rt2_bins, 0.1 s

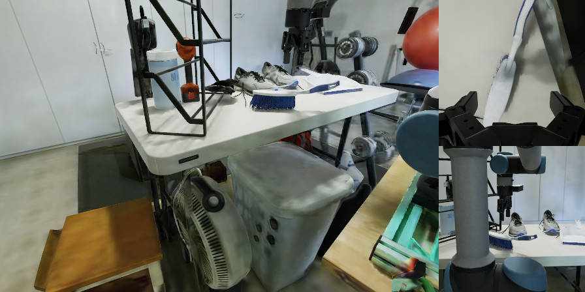R 490 -54 167, 1 0 -100, -85 52 -1, 85. Camera 56 653 253, 68 -58 -44, -66 -75 -3

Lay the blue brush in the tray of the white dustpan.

0 132 127 121 128 128 116 0
